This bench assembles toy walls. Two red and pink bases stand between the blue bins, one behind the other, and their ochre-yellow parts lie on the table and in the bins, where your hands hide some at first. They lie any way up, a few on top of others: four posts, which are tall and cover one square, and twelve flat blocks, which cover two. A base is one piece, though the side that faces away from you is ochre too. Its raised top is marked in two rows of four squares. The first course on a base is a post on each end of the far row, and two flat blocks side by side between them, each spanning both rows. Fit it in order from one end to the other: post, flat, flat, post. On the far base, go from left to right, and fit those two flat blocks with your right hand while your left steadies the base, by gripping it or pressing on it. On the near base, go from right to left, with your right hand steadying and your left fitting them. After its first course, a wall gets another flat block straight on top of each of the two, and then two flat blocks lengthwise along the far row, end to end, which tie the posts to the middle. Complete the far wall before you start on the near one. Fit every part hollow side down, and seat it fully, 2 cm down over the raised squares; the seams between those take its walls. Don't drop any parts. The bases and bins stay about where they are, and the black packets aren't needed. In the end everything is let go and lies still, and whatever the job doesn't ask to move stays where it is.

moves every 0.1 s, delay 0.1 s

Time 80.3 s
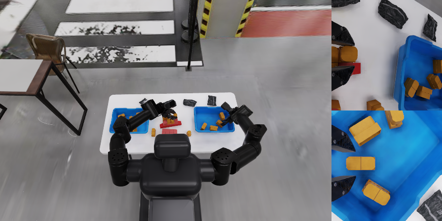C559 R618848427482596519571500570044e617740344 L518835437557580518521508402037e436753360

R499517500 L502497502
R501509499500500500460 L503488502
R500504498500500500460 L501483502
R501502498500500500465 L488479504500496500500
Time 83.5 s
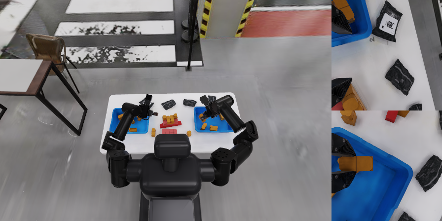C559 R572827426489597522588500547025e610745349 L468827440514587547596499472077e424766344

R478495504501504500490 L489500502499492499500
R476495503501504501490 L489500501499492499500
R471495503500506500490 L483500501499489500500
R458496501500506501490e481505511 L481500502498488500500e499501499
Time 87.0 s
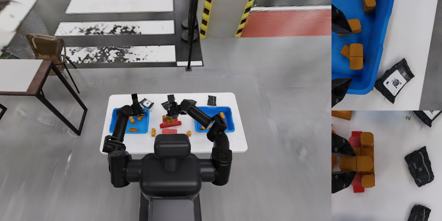C559 R510827428495597525599500516025e574751363 L442834442490591541597500522077e425767342

hold
R501501500500499496490
R503503501501499493490
R502504501502499492490
R503505500501499491490
R500504500500499495490
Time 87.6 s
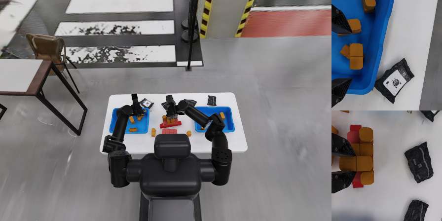C559 R512828428504596527598491517025e571750364 L442834442490591541597500522077e425767342

R499504500e499493504
R501504500e503493504
R503504500
R501504499
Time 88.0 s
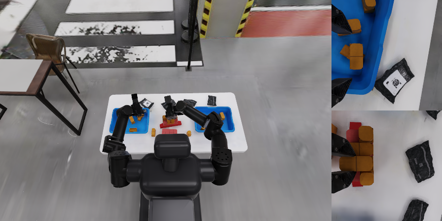C559 R511830428507596527598488518025e570749365 L442834442490591541597500522077e425767342

R501504499
R501505500
R500505500500500501490
R500500500
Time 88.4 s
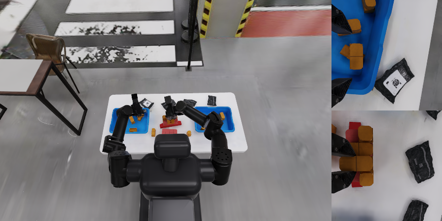C559 R511830429506596528598489518025e569749365 L442834442490591541597500522077e425767342

R500500500
hold
hold
hold
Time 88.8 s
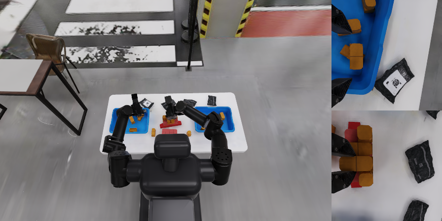C559 R511831429506596528598489517025e569749365 L442834442490591541597500522077e425767342

hold
R499497500
R499494500
R499493500
R500494499
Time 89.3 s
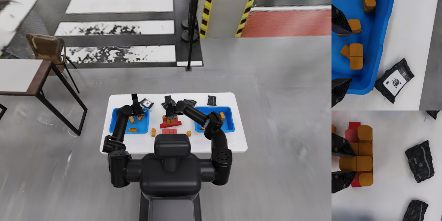C559 R511830429506596527598488518025e570748365 L442834442490591541597500522077e425767342

R502495498501500499490
R502499499
R499503499e502494503
R500504499e501493504
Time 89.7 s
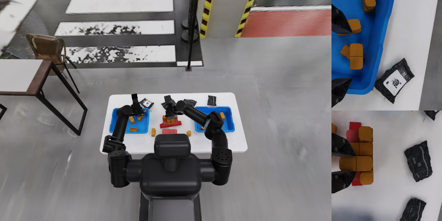C559 R511828428507596528598488518025e570748365 L442834442490591541597500522077e425767342

R504504501
R502504500
R501504500
R501505500
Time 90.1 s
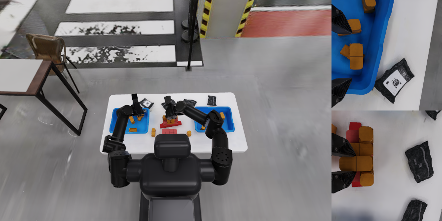C559 R511830429507596528598488518025e571747366 L442834442490591541597500522077e425767342

R500505500499500501490
R500506499499500504490
R502505500499500506490
R504505499498500508490
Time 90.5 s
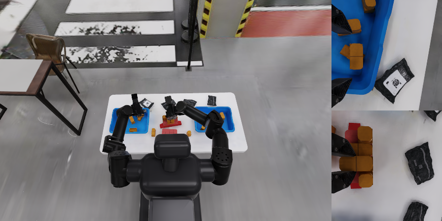C559 R511832429502596527598493518025e572747366 L442834442490591541597500522077e425767342

R503504500498500508490
R503505500499501504490
R501506500
R500507499
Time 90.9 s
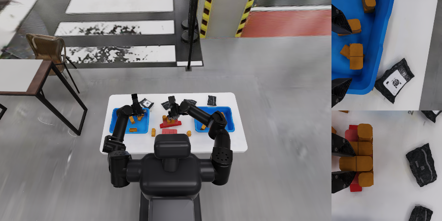C559 R512833429496597526598500518025e575747365 L442834442490591541597500522077e425767342

R500508498
R500506498e501498501
R500503498e501497502
R501503498
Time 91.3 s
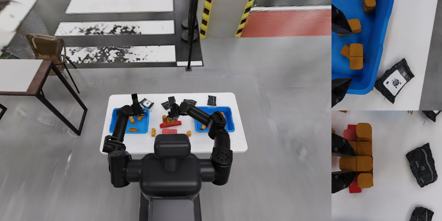C559 R512834429496596526598500517025e575747365 L442834442490591541597500522077e425767343

R502503498
R501503498
R501503498
R501503498
R502503498
R501501498500500500514 L500507504
R499499499500500500510 L499515508500499500500
R499500499500500500508 L498522509
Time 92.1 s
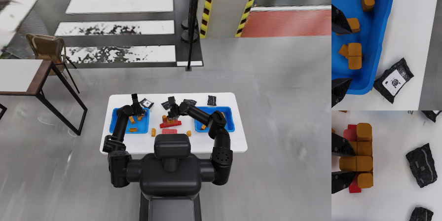C559 R512834429496596526598500518032e575747365 L441836444490590542597500523077e425767344

L499525510
L498521508
L499515505
R500493500 L499507503499500501460
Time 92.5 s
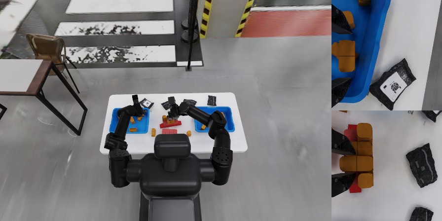C559 R512834429496596526598500518034e575747365 L441844447490590542597500523077e427765346

R501485500 L501502501500500500460
R516485500500502500500 L501500500500500500460
R530489500499504501500 L500501499500500500460
R532495499498504501500 L500501499500500500460
